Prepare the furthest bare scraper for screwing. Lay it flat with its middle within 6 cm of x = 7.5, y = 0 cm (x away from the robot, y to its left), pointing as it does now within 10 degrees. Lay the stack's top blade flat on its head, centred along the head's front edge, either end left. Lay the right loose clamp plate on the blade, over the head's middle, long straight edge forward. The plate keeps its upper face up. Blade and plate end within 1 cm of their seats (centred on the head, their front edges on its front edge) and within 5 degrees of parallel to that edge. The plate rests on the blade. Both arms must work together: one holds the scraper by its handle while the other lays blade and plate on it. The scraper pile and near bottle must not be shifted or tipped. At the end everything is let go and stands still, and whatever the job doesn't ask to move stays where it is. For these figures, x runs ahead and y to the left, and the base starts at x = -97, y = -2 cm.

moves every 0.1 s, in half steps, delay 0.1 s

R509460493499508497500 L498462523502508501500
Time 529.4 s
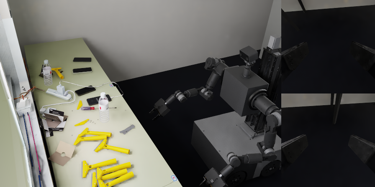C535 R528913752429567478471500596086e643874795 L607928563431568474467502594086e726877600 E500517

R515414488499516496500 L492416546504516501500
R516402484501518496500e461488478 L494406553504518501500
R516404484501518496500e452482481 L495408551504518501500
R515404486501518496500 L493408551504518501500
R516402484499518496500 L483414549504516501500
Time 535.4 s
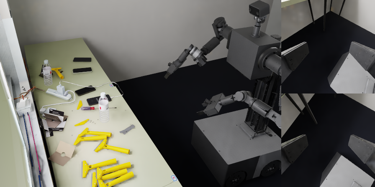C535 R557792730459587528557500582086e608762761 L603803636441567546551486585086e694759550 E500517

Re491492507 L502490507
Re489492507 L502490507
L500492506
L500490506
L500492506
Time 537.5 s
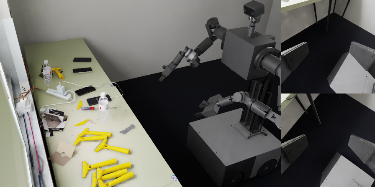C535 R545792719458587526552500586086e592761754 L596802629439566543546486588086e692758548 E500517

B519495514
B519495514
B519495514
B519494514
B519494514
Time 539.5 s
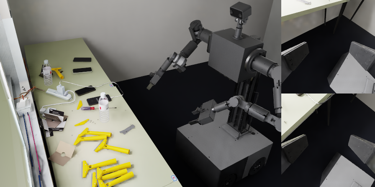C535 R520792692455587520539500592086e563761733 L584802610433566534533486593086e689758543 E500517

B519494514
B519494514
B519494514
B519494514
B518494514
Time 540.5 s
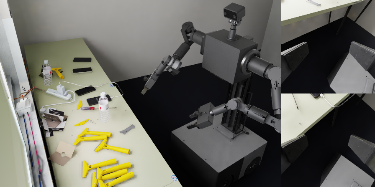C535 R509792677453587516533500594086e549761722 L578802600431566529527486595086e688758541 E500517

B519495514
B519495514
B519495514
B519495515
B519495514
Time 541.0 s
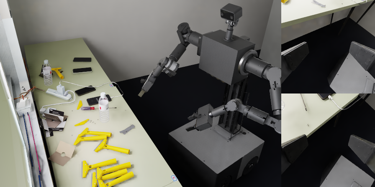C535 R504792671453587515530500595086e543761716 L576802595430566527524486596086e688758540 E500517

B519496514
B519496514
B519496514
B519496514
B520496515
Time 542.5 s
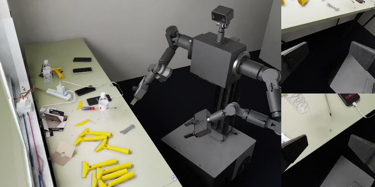C535 R490792647452587510520500598086e524761696 L569802579428566519514486598086e687758536 E500517

B520497514
B519497514
B519496514
B519496514
B519496515
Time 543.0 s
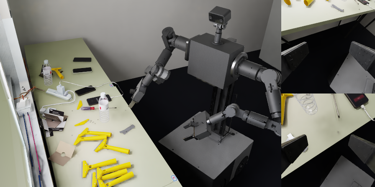C535 R486792638451587508516500599086e518761689 L568802574427566517510486598086e686758534 E500517

B520496514
B520496514
B520496514
B520496514
B519496515
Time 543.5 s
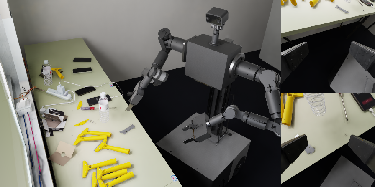C535 R483792631451587507513500599086e513761682 L566802569427566515507486599086e686758533 E500517

B519496514
B519496514
B519497514
B520497514
B520496515
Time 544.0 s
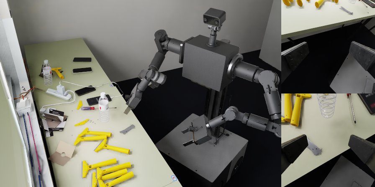C535 R479792622451587505510500600086e507761674 L565802563426566512503486599086e686758532 E500517

B520496515
B520496514
B519496514
B519496514
B519496514
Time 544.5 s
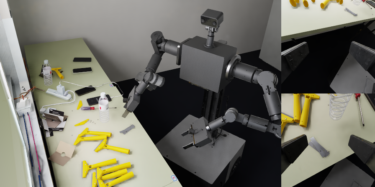C535 R476792613451587503506500600086e503761666 L564802557426566509500486599086e686758530 E500517

B519496515
B520496514
B520496514
B520496514
B520496514
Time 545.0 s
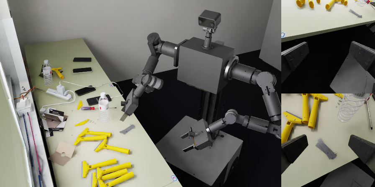C535 R474792605451587502503500600086e498761659 L563802552426566507497486599086e686758529 E500517

B519496515
B519496514
B519496514
B520496514
B520496514
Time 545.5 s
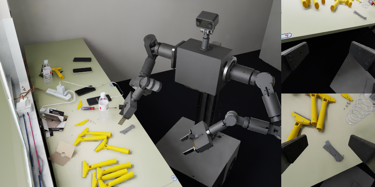C535 R471792596451587500499500600086e494761650 L562802546425566504493486599086e686758527 E500517

B520496514
B520496514
B519496514
B519496514
B514497511
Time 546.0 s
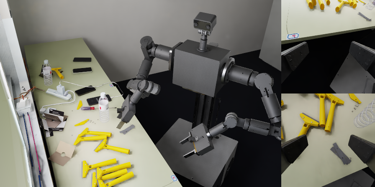C535 R469792587451587498496500600086e490761643 L562802540425566502490486599086e686758526 E500517

B510498507
B506499503
hold
hold
hold
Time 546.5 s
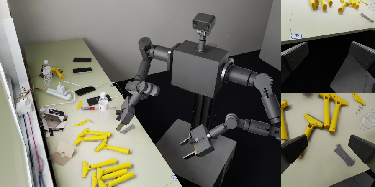C535 R468792584451587498495500600086e488761640 L561802538425566501489486598086e686758525 E500517

hold
R487500499
R476504499
R473506499
R475506498501498502500
R475504498
R472504497
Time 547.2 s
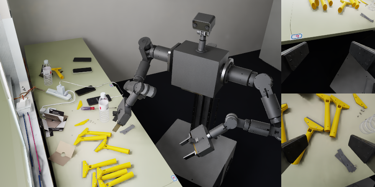C535 R462794583450586497494500600086e485761641 L561802538425566501489486598086e686758525 E500517

R477504498
R477504498
R475506498
R475506498
R475506498
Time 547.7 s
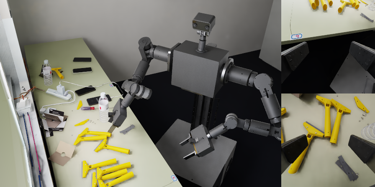C535 R455795582450586497494500600086e482760642 L561802538425566501489486598086e686758525 E500517

R473506499
R473504499
R479504497
R479504497
R475504498
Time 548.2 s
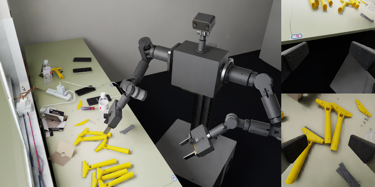C535 R448797581450586497494500600086e479759643 L561802538425566501489486598086e686758525 E500517

R472504497502498499500
R472506497
R475506498e503504501
R477504498e506506501
R480504499
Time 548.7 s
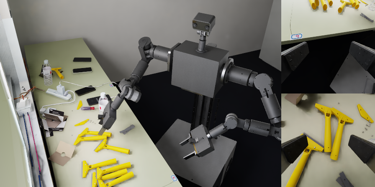C535 R441798580450587497493500600086e477759644 L561802538425566501489486598086e686758525 E500517

R487502499
R487502499
R484502498
R486502500
R487502499
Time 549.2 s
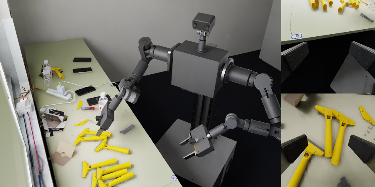C535 R438800580450587497493499600086e477759644 L561802538425566501489486598086e686758525 E500517

R487502499
R487502499
R490502499e506504498
R491500501e508506497
R493500500
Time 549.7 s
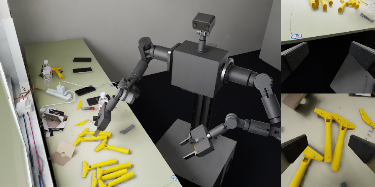C535 R434800580450587497493499600086e477758644 L561802538425566501489486598086e686758525 E500517

R493500497
R493500497
R493502500
R493502500
R493500500
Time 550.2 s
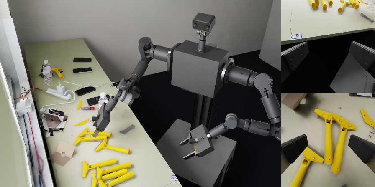C535 R433801580450587497493499600086e477758644 L561802538425566501489486598086e686758525 E500517

R494500499
R494500499
R493500500
R493500500
R493502500
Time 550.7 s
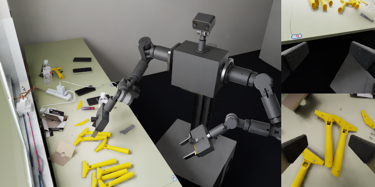C535 R431801579450587497493499600086e476758644 L561802538425566501489486598086e686758525 E500517

R496500501
hold
Re508506497
Re508506497
hold
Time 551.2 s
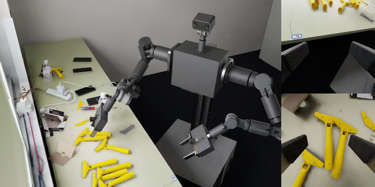C535 R430801579450587497493500600086e477758644 L561802538425566501489486598086e686758525 E500517

hold
hold
hold
R496512501500498500460
R491522501500498500460
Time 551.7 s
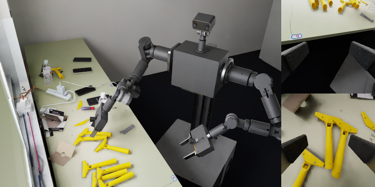C535 R430802579450587496492500600063e477758644 L561802538425566501489486598086e686758525 E500517

R492522503500500500474
R492520503500500500487
R494518502500500500495
R497516502
R498516501
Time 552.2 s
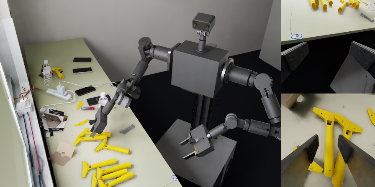C535 R429807579451587496492500600038e477761645 L561802538425566501489486598086e686758525 E500517

R497516499
R497512499
R498510501
R498508501
R500508500
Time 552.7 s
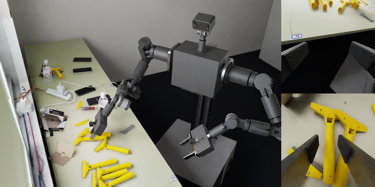C535 R428811579451587496492500600038e477762646 L561802538425566501489486598086e686758525 E500517

R500508500
R500508500
R500506500
R498506501
R498506501
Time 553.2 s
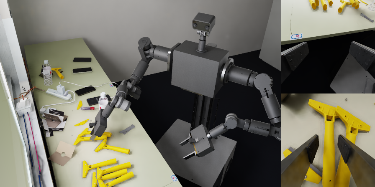C535 R428813579451587496492500600038e478762646 L561802538425566501489486598086e686758525 E500517

R500506500
R500506500
R500506500
R500504500
R500504500
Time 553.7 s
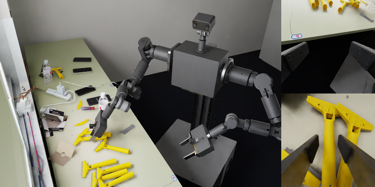C535 R428815579451587496492500600038e478763647 L561802538425566501489486598086e686758525 E500517

R500506500
R498506501
R498504501
hold
hold
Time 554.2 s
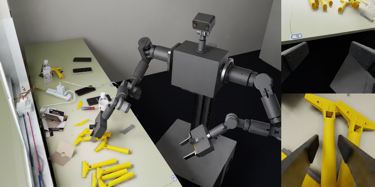C535 R428816579451587496492500600038e478763647 L561802538425566501489486598086e686758525 E500517

hold
hold
R500500500500500500492
R500500500500500500492
R500500500500500500484
R500500500500500500484
